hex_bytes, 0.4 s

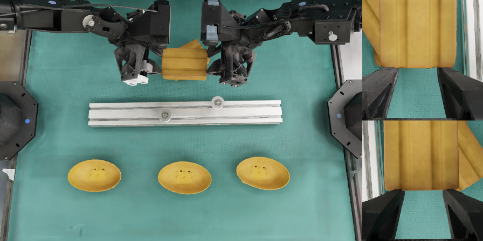R 66 563 251, -51 86 1, 4 1 100, 38. L -56 565 254, 51 86 -1, -4 1 -100, 38. Camera 681, -1 98 20, 100 1 0

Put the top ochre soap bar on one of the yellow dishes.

8295E27B17E18148506E48509FB7CA7E68108206BD
